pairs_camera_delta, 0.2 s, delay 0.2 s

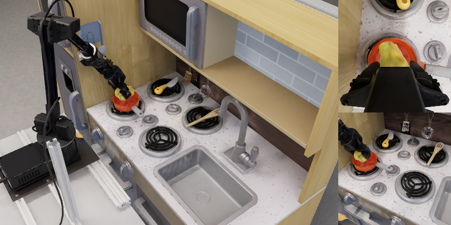R -150 -67 1235, 35 53 78, 65 46 -60, 45. Camera 832, 0 -76 -65

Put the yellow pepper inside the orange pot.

position x=+2 y=+13 z=+13 rotation rx=+0.6 ry=-0.2 rz=+0.7 grip=-11
